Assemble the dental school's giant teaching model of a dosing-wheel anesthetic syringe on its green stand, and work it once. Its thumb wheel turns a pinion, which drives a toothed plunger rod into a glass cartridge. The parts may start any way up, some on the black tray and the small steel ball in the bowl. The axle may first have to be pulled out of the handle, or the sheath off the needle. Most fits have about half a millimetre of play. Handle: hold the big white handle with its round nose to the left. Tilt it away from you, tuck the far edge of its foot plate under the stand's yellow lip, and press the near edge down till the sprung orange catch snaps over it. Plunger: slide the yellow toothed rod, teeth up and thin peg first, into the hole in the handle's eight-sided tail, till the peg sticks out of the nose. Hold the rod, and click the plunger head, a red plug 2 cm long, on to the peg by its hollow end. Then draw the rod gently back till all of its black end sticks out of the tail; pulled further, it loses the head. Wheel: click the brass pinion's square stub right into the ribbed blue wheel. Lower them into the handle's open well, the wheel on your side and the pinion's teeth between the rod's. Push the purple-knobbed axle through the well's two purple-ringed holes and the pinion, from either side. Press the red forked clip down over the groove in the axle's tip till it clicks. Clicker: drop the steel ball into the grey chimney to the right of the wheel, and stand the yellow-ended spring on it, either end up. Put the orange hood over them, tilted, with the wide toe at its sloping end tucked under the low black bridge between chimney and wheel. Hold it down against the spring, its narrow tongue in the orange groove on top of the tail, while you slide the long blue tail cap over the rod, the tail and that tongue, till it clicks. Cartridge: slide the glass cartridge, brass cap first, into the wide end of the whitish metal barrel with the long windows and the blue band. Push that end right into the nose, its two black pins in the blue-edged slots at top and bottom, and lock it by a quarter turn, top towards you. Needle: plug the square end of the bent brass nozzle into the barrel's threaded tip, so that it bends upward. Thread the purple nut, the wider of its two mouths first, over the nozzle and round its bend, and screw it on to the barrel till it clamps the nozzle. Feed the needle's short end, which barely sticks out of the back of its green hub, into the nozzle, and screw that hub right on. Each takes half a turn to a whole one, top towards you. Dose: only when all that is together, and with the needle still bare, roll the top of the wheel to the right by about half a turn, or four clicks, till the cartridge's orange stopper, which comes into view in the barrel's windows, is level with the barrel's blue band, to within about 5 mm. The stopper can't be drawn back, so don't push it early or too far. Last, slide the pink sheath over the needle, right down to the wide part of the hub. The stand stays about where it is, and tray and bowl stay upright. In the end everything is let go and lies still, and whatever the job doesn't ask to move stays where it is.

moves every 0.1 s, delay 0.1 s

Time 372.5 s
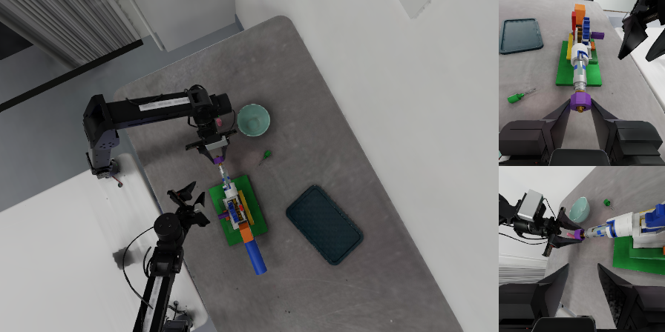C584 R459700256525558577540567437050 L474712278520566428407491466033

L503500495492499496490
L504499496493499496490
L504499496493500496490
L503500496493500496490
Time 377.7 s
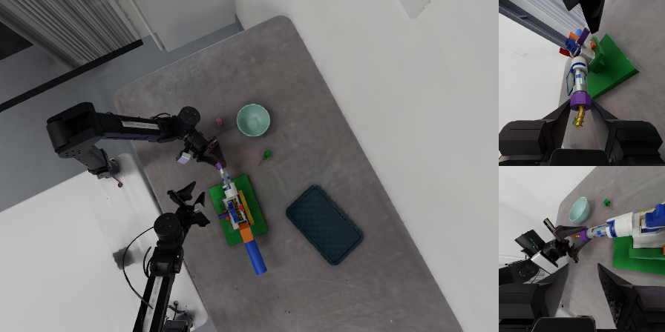C584 R459700256525558577540567437050 L478711274571527435453586484033

L501496499508500480490
L501497499508500480490
L501497500508500480490
L500496499508499480490
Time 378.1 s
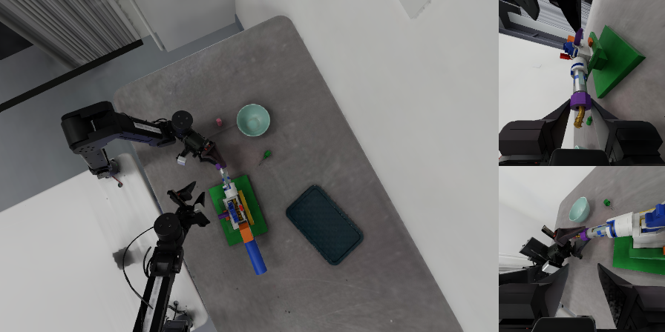C584 R459700256525558577540567437050 L479711274575514436476597493033

L500497499508499480490
L500497500505499487490
L500497500502499495490
hold
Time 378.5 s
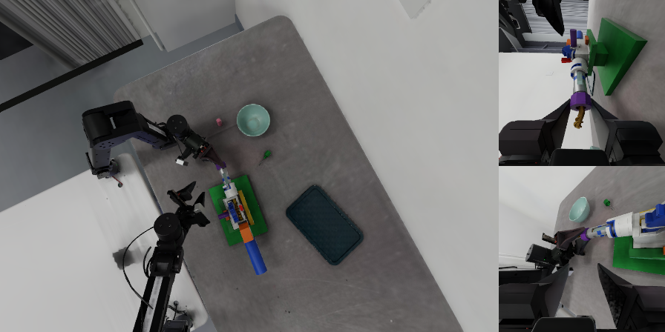C584 R459700256525558577540567437050 L479710274577504436496600501033

hold
hold
L501499500500498500524
L501499500500499500524
L501499501500499499519
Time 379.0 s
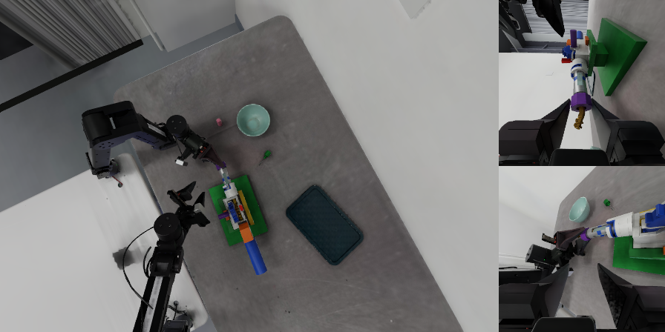C584 R459700256525558577540567437050 L478710273577504436495600501044

L502499505
L502499505500497499500
L502500505500497500500
L503501505500497501500
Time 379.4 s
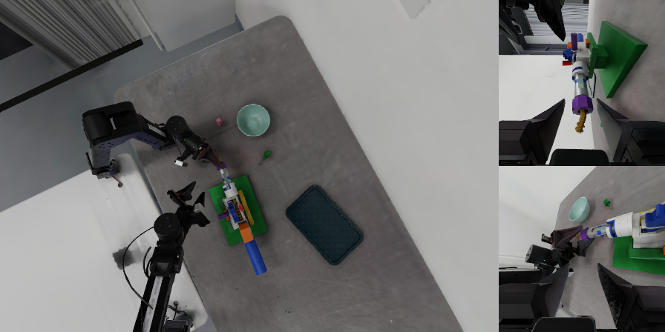C584 R459700256525558577540567437050 L478710272576503435497600501055

L503501506498497505500
L503500506496497508500
L503500507495497509500
L503501507495497510500
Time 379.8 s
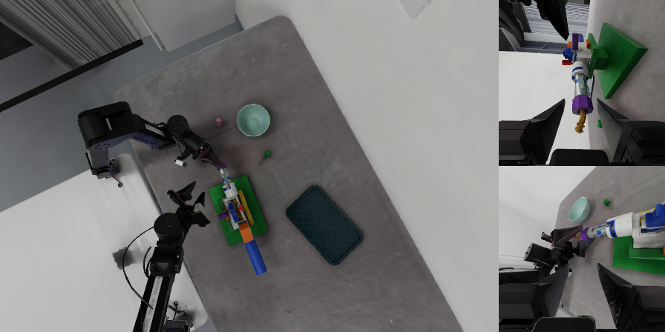C584 R459700256525558577540567437050 L478710272575506435490600498055

L503502507494497515500
L503502506493497519500
L502504506492497522500
L502506505492496522500
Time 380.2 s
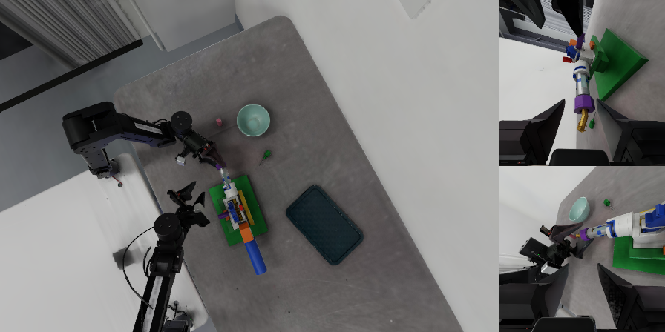C584 R459700256525558577540567437050 L478709272573515434472596490055

L502506505492496522500
L502506506493496522500
L501505505493497523500
L500506505493497523500
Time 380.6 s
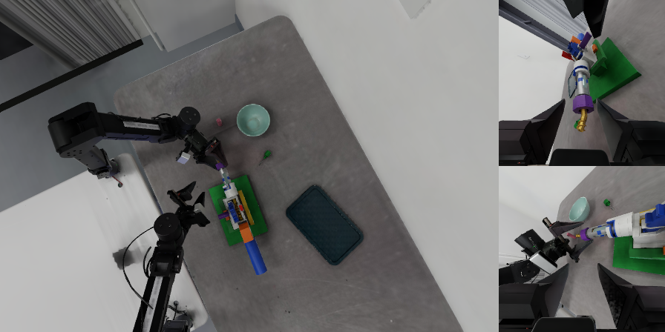C584 R459700256525558577540567437050 L478710273568527432448583481055

L500506504493497522500
L500506504494497522500
L500505504494498522500
L499506504493498523500
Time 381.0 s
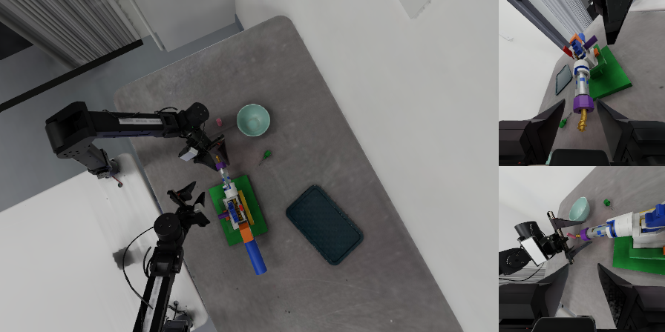C584 R459700256525558577540567437050 L478710273560537429429564473055

L498507503493498523500
L498507503494498523500
L498506503494498523500
L497507503494498523500
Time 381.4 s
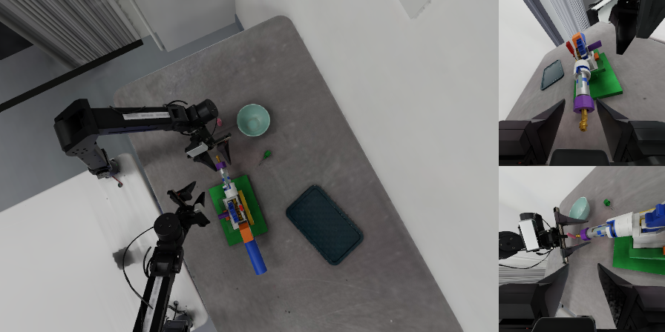C584 R459700256525558577540567437050 L478711273549544425414540467055

L496506502494499523500
L496506502494499523500
L496505502494499523500
L496506502494499523500
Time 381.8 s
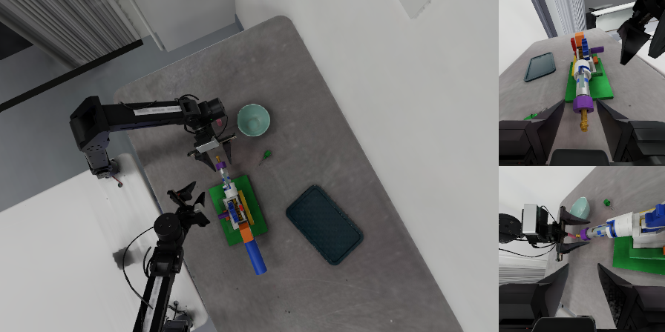C584 R459700256525558577540567437050 L478711272537547420407513465055

L496505502497499515493
L496505502500499508493
L498504503502500503500
L500504504
